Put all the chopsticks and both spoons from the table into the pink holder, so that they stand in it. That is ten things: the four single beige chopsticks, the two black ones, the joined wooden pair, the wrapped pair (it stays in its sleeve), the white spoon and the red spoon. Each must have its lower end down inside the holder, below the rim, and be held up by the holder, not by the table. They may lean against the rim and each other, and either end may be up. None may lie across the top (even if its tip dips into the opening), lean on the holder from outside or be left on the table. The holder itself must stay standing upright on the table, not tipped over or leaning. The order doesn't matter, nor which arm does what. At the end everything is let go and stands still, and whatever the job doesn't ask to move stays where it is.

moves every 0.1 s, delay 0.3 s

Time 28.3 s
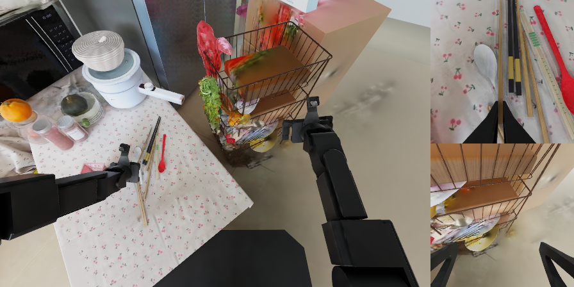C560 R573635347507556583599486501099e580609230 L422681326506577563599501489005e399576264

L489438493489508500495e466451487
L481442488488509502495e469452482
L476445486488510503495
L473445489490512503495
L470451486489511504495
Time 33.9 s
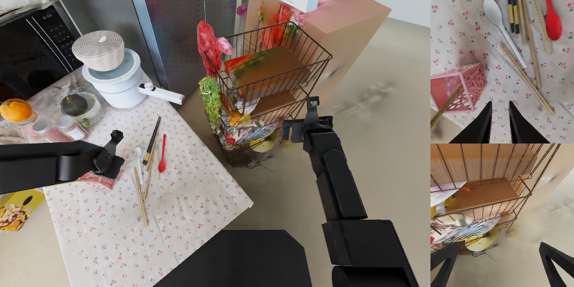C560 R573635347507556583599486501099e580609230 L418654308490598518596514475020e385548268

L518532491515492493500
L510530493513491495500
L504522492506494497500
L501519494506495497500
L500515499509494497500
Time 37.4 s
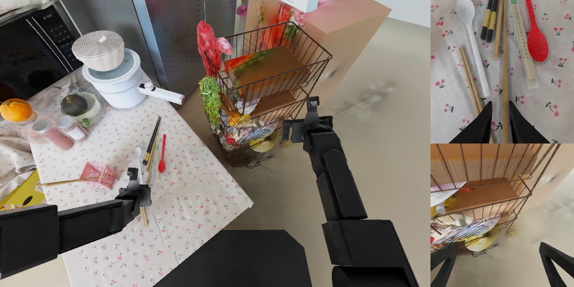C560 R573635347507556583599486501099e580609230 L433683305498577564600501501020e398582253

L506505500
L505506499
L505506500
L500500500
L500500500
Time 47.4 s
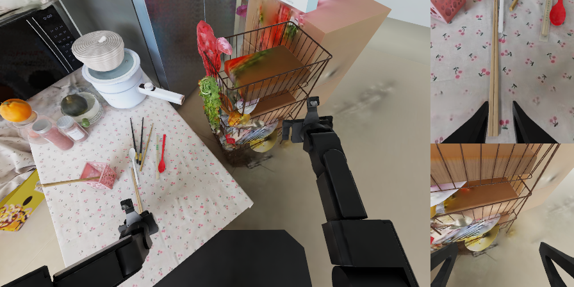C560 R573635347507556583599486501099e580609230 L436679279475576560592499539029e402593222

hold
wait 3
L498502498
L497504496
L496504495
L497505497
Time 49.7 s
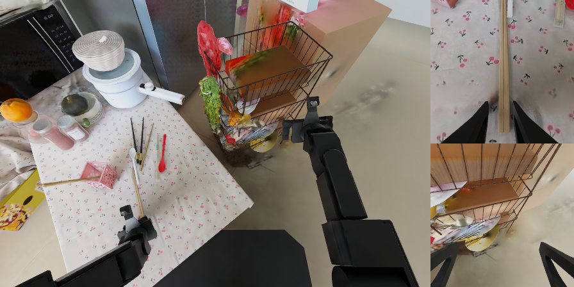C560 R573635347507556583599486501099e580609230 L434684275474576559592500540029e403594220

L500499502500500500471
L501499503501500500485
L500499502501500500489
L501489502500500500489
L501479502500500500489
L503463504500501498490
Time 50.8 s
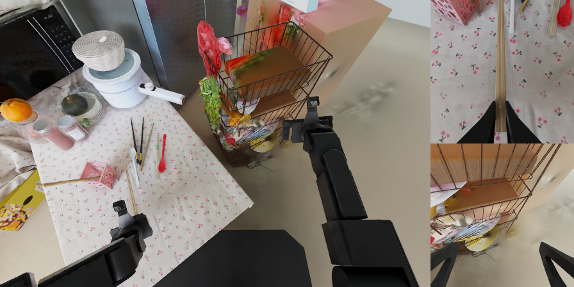C560 R573635347507556583599486501099e580609230 L433672274473579554591503541012e397589221

L491437517492510494490e464450528
L484446517492515494490e463438525
L471458513491516497490
L465464515492517499490
L463469514492517501490
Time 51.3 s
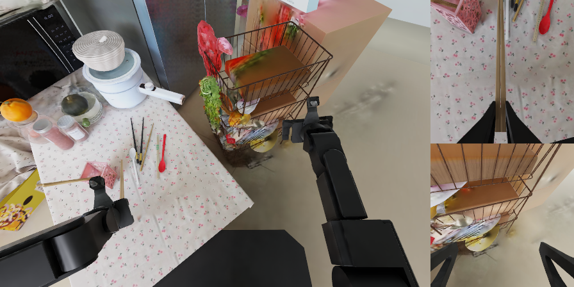C560 R573635347507556583599486501099e580609230 L432645276487592536594500534012e382570230

L461474512492516502490
L458477514493515503490
L453480515493514505490
L454481515492514505490
L455482515492513505490
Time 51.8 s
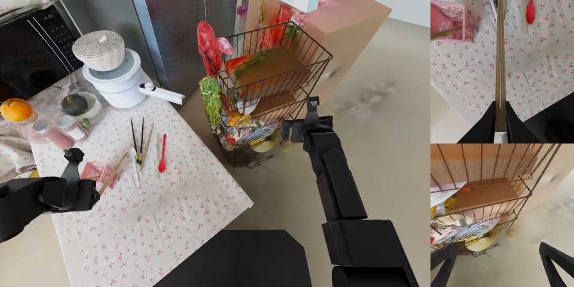C560 R573635347507556583599486501099e580609230 L420629281504598521600495501012e370539235

L466489512497506505490
L466488513497506505490
L468484511493513504490
L468486516498506505490
L465485516498505506490
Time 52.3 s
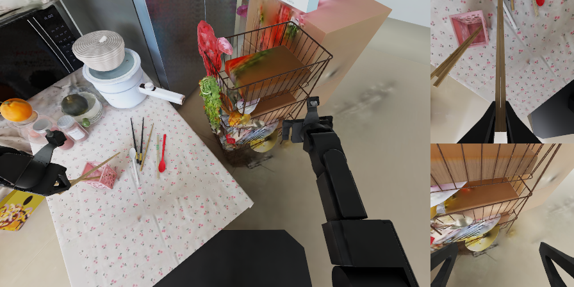C560 R573635347507556583599486501099e580609230 L405622284504600504597497476012e368526233

L468485510492512505490
L473487515497506504490
L475489516498504505490
L481491509494509504490
L482490515496507503490
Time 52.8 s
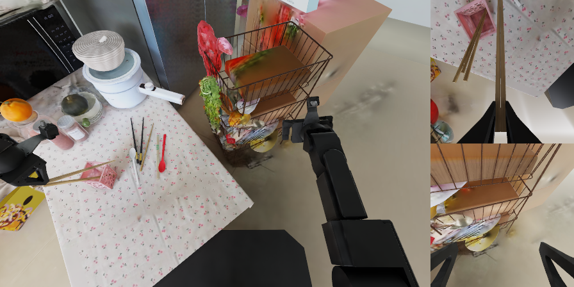C560 R573635347507556583599486501099e580609230 L393616288498600491590498457012e367524233

L480489516494507506490
L478487514491509508490
L486490515492506507490
L490492512492503508490
L497497508495502505490
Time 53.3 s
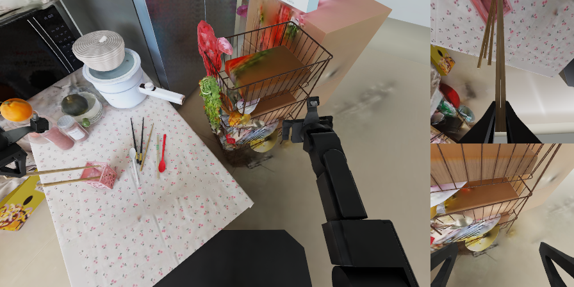C560 R573635347507556583599486501099e580609230 L383610290486596477582498443012e368525235

L499500504
L501503500
L501502501
L501501503
L501501503
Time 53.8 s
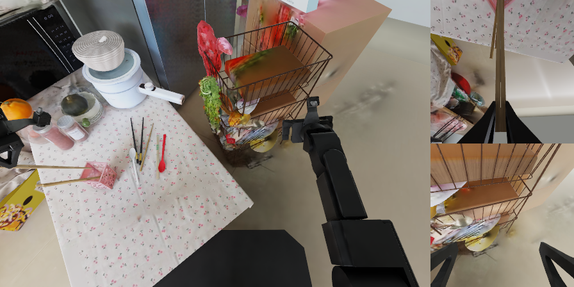C560 R573635347507556583599486501099e580609230 L379607293476592469579500439012e369526242

L502501502
hold
hold
hold
L507510507497500502490
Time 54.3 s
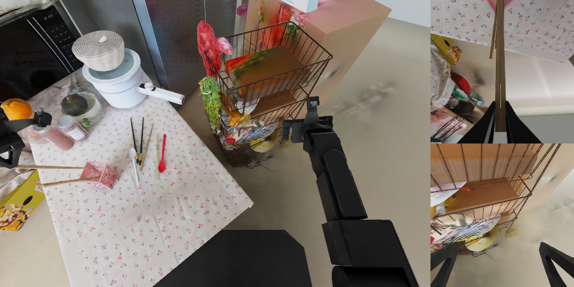C560 R573635347507556583599486501099e580609230 L379608293476592469579500439012e370526243

L513520514494500505490
L517528519492501506490
L515530518491501506490
L506523511494500505490
L503521510496499504490
L503524508496498504490
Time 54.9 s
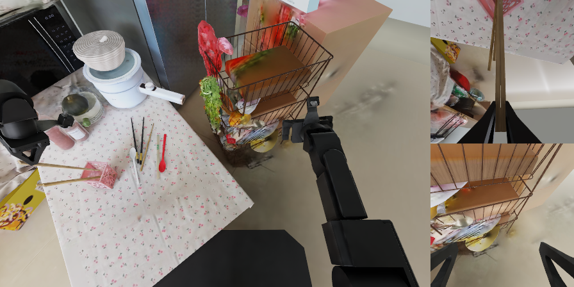C560 R573635347507556583599486501099e580609230 L385616299471588462579499439012e374529256

L503527507496499504490e519508530
L504527500496500502490e519505527
L495510499497501503516
L493500503500499502516
L501499502505496500512
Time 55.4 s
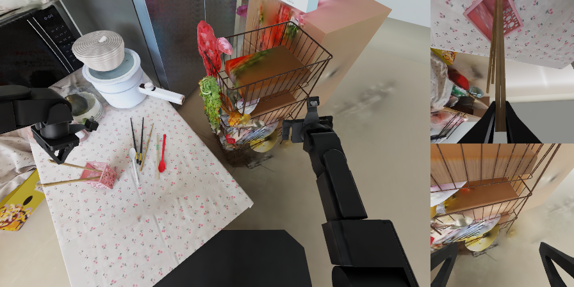C560 R573635347507556583599486501099e580609230 L390628304467583455579498439012e382534270

L508502502509494499500e498490500
L515503500511494497500e496489497
L513503498512494499500
L516508496513492497500
L517511495514492496500
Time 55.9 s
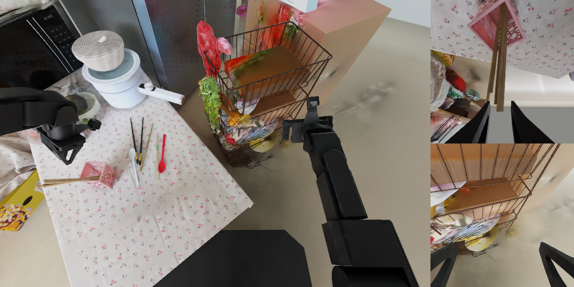C560 R573635347507556583599486501099e580609230 L392630307470587460584504445025e385533273

L519516493513492496500
L519519491512492496500
L518520494513491496500
L518521494513491496500
L518523493513491497500
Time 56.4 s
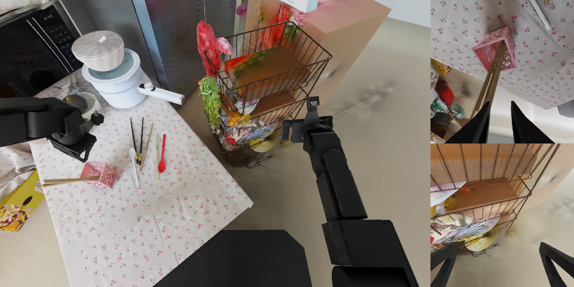C560 R573635347507556583599486501099e580609230 L400635310477596482591515462025e383534271

L520525493513491496500
L523527494513492495500
L526528497513493496500
L526529497512493496500
L524530496513492495500
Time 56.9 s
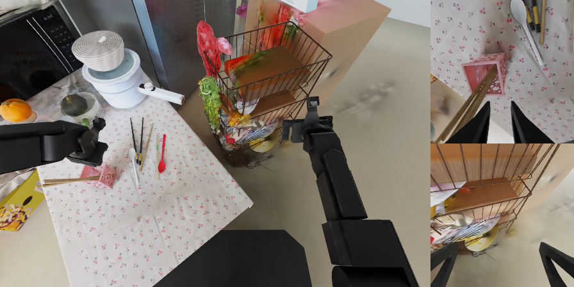C560 R573635347507556583599486501099e580609230 L405645312481598506597519485025e383542268

L519530496513491496500
L515531495513491496500
L512531498513490497500
L508531496513489498500
L506530497514489497500e513539478
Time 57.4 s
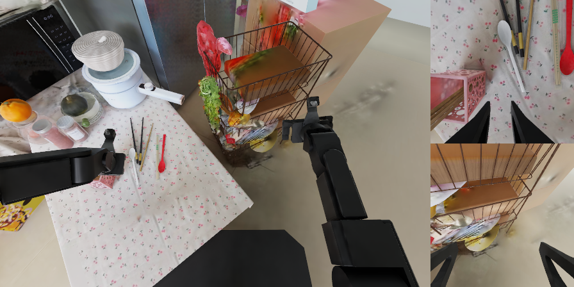C560 R573635347507556583599486501099e580609230 L416658314485594531599515504025e387557265

L504529495512489497500
L499521493506492499500
L498517495505494499500
L498514499509494499500
L498518494507493499500
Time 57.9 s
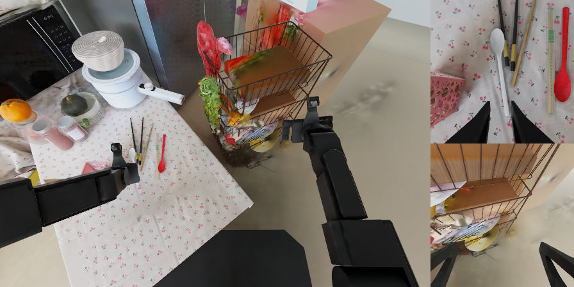C560 R573635347507556583599486501099e580609230 L421670314482585550597507523025e393573258

L500516490502495499500
L498511494501497499500
L495508498502498500500
L495512494501497500500
L498514492
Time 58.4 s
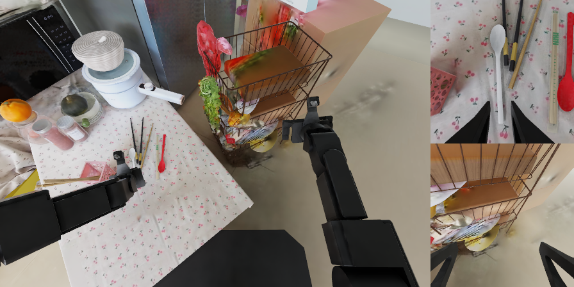C560 R573635347507556583599486501099e580609230 L422675315480579558595501531025e397580254

L499513493501497500500
L497510495
L498508493
L497505493
L497504494
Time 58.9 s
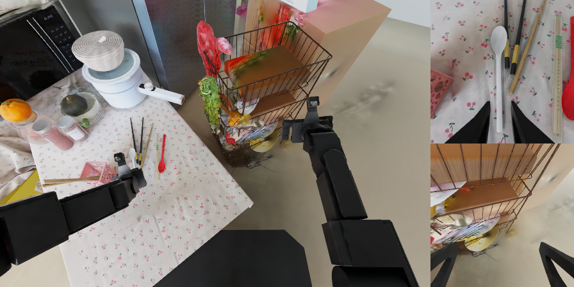C560 R573635347507556583599486501099e580609230 L422678316478576561594500534025e399583254

L497504494
L497504494
L497503495
L498501497
L499500499
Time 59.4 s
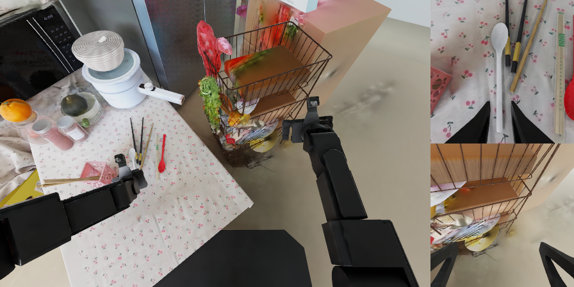C560 R573635347507556583599486501099e580609230 L422680315478576561594500534025e400584253

hold
L499503500500501500500
L500506501500502500500
L498507501
L500507501
L503507501
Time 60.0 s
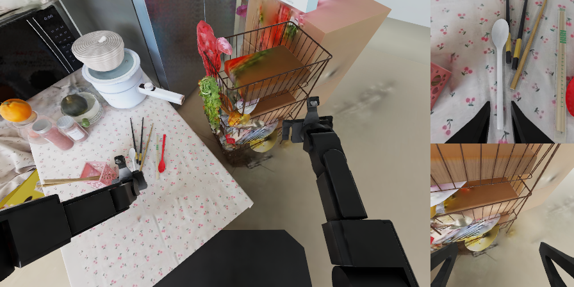C560 R573635347507556583599486501099e580609230 L422680314478576561594499534025e400584253

L504506501
L503505501
L503504501
L503505500
L503505501
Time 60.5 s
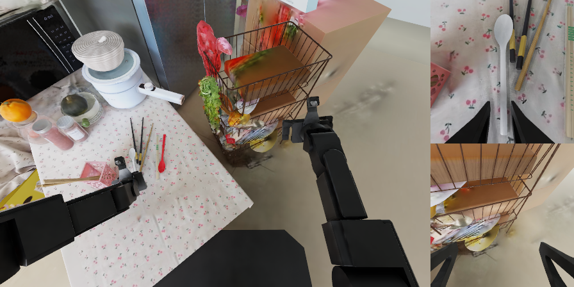C560 R573635347507556583599486501099e580609230 L421683315478577560594500535025e401585253

L503505500
L503504500
L500500500500500500500
hold
hold
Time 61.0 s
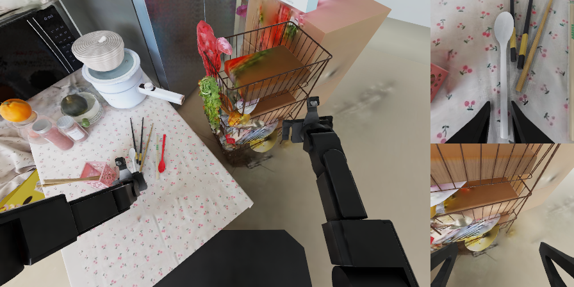C560 R573635347507556583599486501099e580609230 L421684315478576561594499535025e402586253

hold
L501501499500501500475
L501500500500501500475
L500500500500500500488
L500500500500500500492
L500490500500501500492
L500480500500502501492
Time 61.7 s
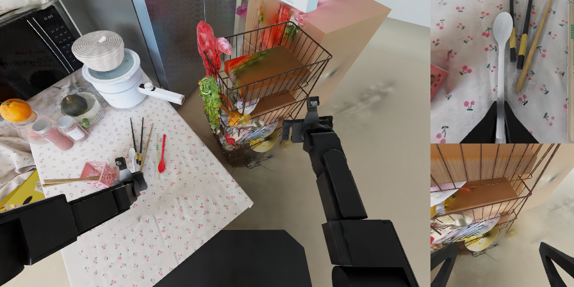C560 R573635347507556583599486501099e580609230 L421684315478576561594499535009e402585253

L502465501497503499492
L501456502495502497492
L501443508493504495492
L501436511490505494492
L495440508490510495492e467451504
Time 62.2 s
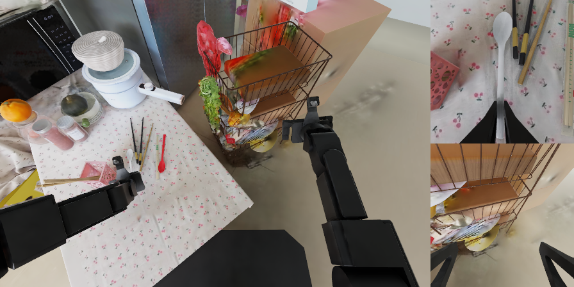C560 R573635347507556583599486501099e580609230 L420680312477579557594502535009e398583252

L489450503490514495492e470452498
L481462495490514497492
L476465496491515499492
L475468497491515500492
L475470498492515501492
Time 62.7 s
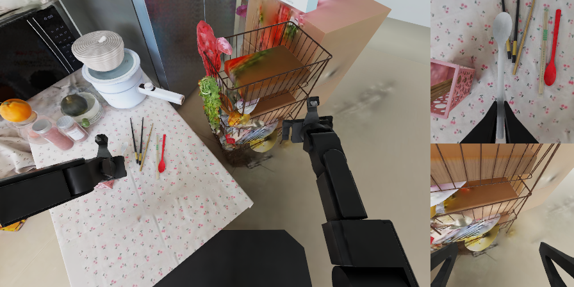C560 R571632347507556583599486501099e579607230 L416653311493592538598499520009e381558253

L474473496492515502492
L472475496491515502492
L470477496491514503492
L466478499492513505492
L465479497491512505492
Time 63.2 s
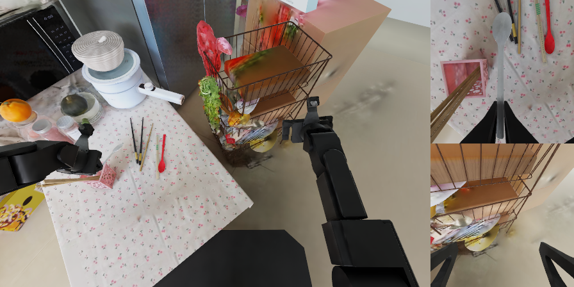C560 R571632347507556583599486501099e579607230 L407640307505598520599498490008e373541251

L466480497491512506492
L466481498492512507492
L469481498491512507492
L470481498490511508492
L471481499491510508492
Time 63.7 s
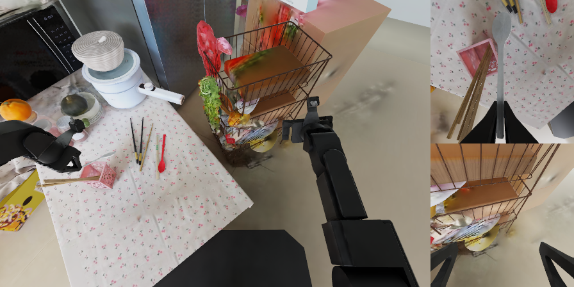C560 R571632347507556583599486501099e579607230 L398631303503600501593497464008e371532249

L474483499490509509492
L477484499489508510492
L485488502490505510492
L494492506491503509492
L502497508495503504492
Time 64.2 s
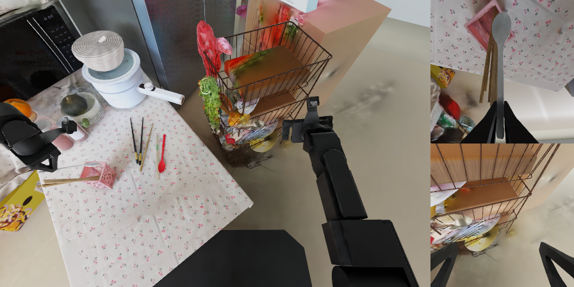C560 R571632347507556583599486501099e579607230 L385623298487597478582498442008e371528250

L502499508
L498498505
L497498504
L498498504
L498498504
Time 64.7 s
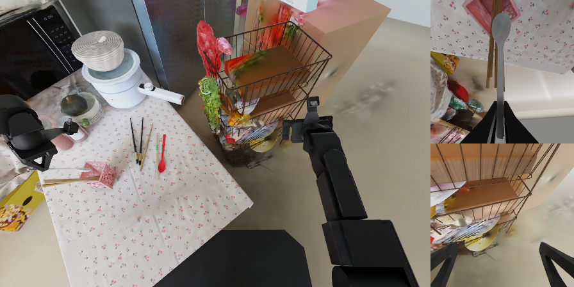C560 R571632347507556583599486501099e579607230 L383621297478592468579498439008e372528254

L499498504
L500499502
hold
hold
hold
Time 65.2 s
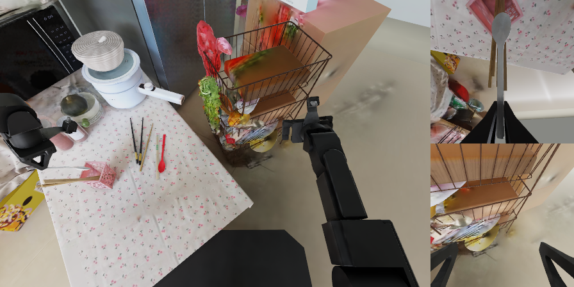C560 R571632347507556583599486501099e579607230 L382620298477592469579499439008e373529255

L504511506497500503492
L508521511493500505492
L515532514492500505492
L513535512492500506492
L504525503493499505492e520512529
L501525499494498504492e519509525
L498522503496499505492
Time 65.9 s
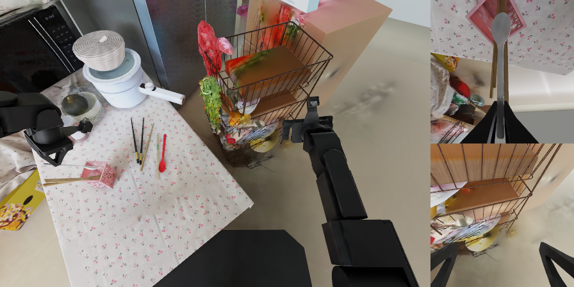C560 R573635347507556583599486501099e580609230 L387628303472589464579499438008e378536263

L502522508498499503492
L505522503
L500515496498500501514e511504512
L495508492498499501514e506498508
L499501503503497500512
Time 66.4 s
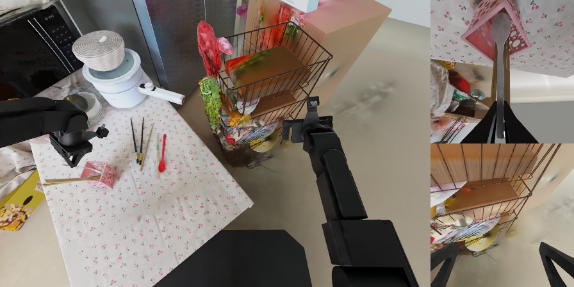C560 R573635347507556583599486501099e580609230 L390639307466583456579500439008e388543275

L507500517510493498500
L512503521513491497500
L516505523516490496500
L518508524516490495500
L521511522515491494500e502505501
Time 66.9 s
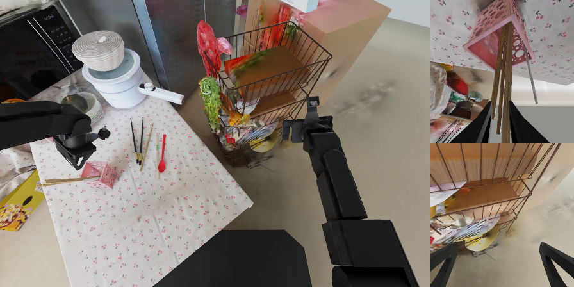C560 R573635347507556583599486501099e580609230 L390644309467585460583505444020e391543279

L521517519515491495500
L521519518515492496500
L522522516514491495500
L522522516514490495500
L521524517514490495500
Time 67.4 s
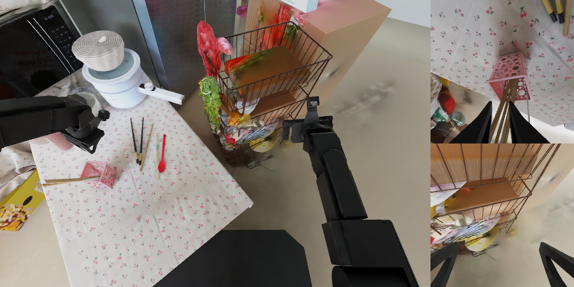C560 R573635347507556583599486501099e580609230 L395647324477596484592516464020e392545279

L517525516515490495500
L512525516515489496500
L511526513514488496500
L511527513514488496500
L512528511514489496500
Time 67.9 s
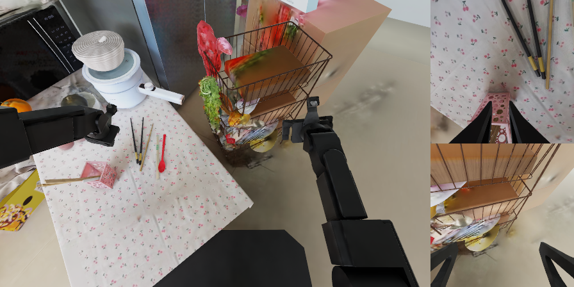C560 R573635347507556583599486501099e580609230 L404656336484598511597518485020e396553279

L508528510514489497500
L507528507514488497500
L505527505514487496500e516533489
L504526502513489496500e516531489
L500520497508492498500
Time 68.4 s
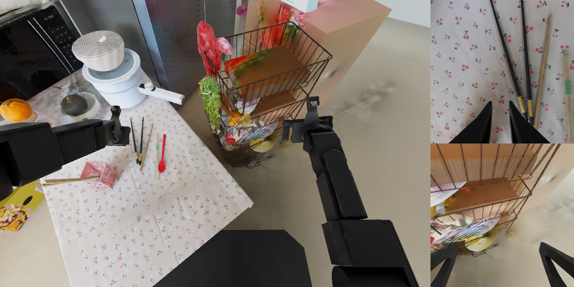C560 R573635347507556583599486501099e580609230 L409666347485592537599513507020e403565279

L498517496506492498500
L498514500509492497500
L500518496507492497500
L501517491503495498500
L500514492501496499500
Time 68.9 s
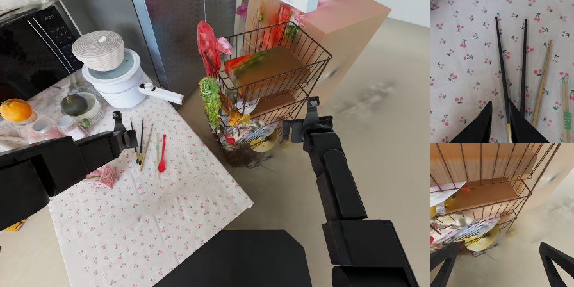C560 R573635347507556583599486501099e580609230 L411673352482582554597506523020e410575277

L497511495502496499500
L499513494502496499500
L501515492502496498500
L500516491501496498500
L497512491500497499500
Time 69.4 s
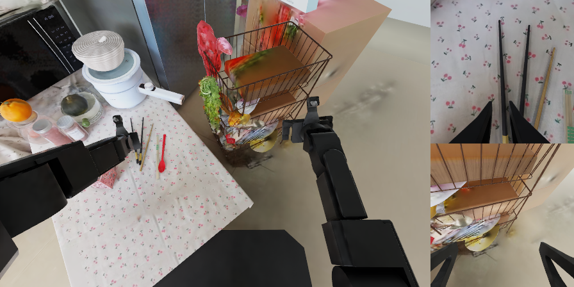C560 R573635347507556583599486501099e580609230 L411676353480577560596502530020e414579276

L497508492
L497506492
L497506492
L498506492
L497506492
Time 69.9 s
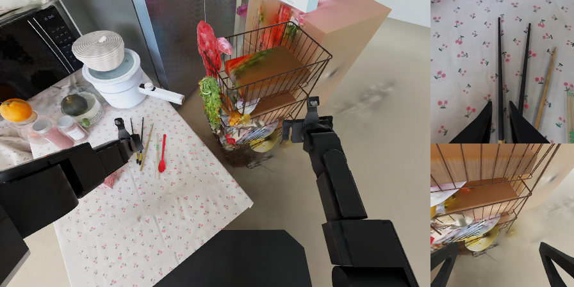C560 R573635347507556583599486501099e580609230 L412679353479576562595501532020e418581277

L498505494
L498502497
L498500500
L498501500
hold
L498501499
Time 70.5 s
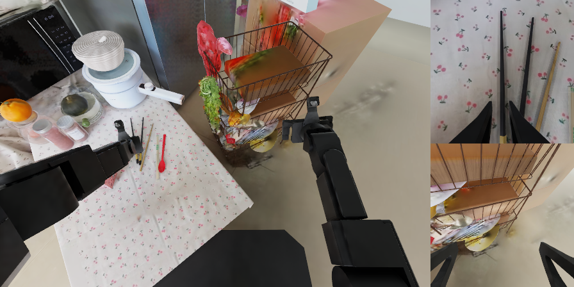C560 R573635347507556583599486501099e580609230 L412680351479577561595500533020e418582276

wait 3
L503502499
L506503498
L508504498
L509507499
L509509500
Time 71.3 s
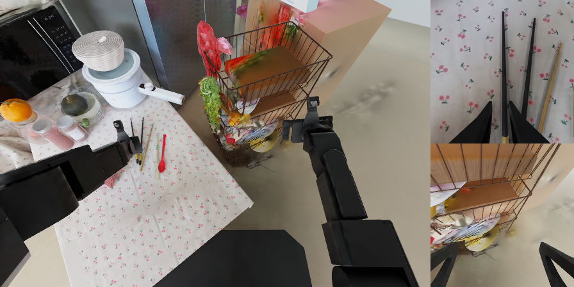C560 R573635347507556583599486501099e580609230 L411680351479576561594500533020e418582276

L507509500
L501506500
L499504500
L500503502
L503503503
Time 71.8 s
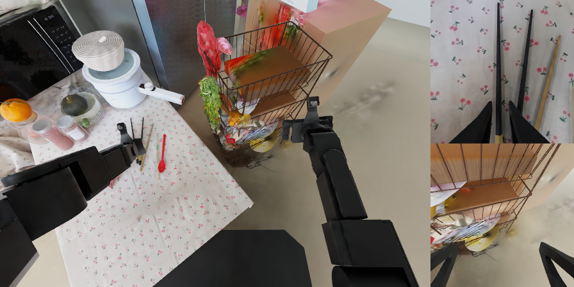C560 R573635347507556583599486501099e580609230 L413683350479577561595500533020e421583277

L505503503
L500500500500500500500
L500500500500500500500
hold
L498500499
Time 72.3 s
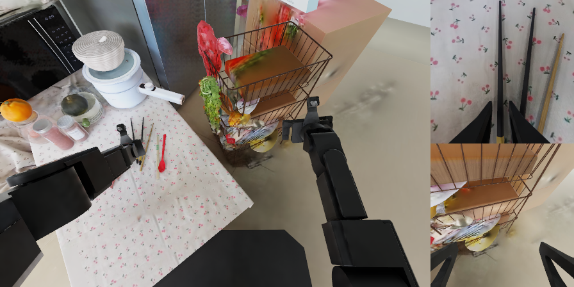C560 R573635347507556583599486501099e580609230 L413684350479576562594499533020e423584277

L500499500
L499499500500500500479
L498500499500500500479
L498500500500500500491
L499500499500500500495
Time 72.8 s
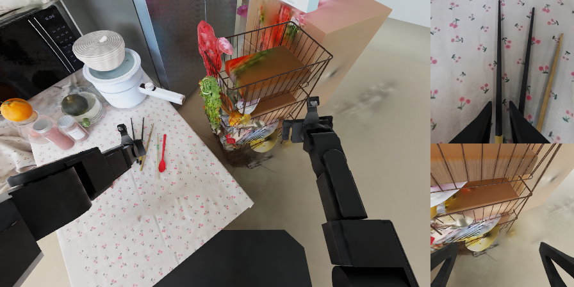C560 R573635347507556583599486501099e580609230 L414684350480576562594499533015e422584277

L499490500499500501494
L499481499499499501495
L501468499497503498495
L505463497494506496495
L503455493492510495494
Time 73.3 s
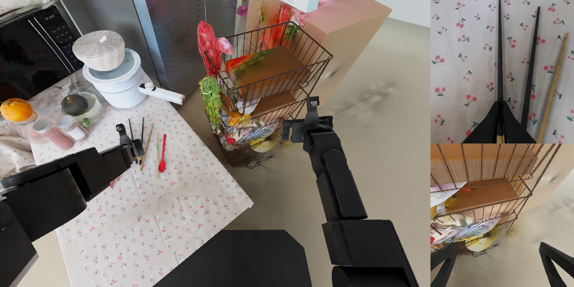C560 R573635347507556583599486501099e580609230 L412682349477577560594501535006e418582275

L501453489490513495494
L496449490491515496494
L493452489492515497495e463462485
L493460483491516498495e469467484
L493465480490515498495
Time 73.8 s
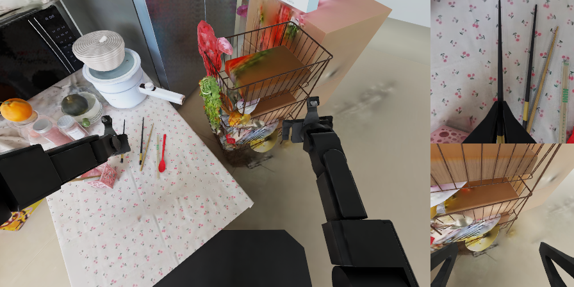C560 R573635347507556583599486501099e580609230 L408666340488588546597501524006e397569268

L488464484492515500495
L486465484492516500495
L484470479491515501495
L483472479491514503495
L485473479491515503495
